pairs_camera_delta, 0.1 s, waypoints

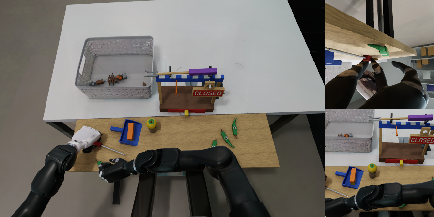R -222 227 829, -61 -18 77, -64 68 -35, 40, tips 2 85 168, 2 142 186, -10 96 122, -27 101 119, -48 106 117. L -282 152 895, 4 46 89, 38 -83 41, 15, tips -4 106 163, -3 143 171, 7 109 114, 24 112 115, 42 111 114. Camera 862, -4 -45 -89

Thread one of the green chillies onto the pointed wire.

R: position x=-6 y=+1 z=+1 rotation rx=+1.4 ry=-0.5 rz=-1.0 grip=-1 thumb thumb_x=+0 thumb_y=+1 thumb_z=+0 index index_x=+0 index_y=+0 index_z=+0 ring ring_x=+0 ring_y=+0 ring_z=+0 | L: position x=+0 y=-1 z=+0 rotation rx=-0.1 ry=+0.2 rz=+0.1 grip=-15 index index_x=+0 index_y=+0 index_z=+0
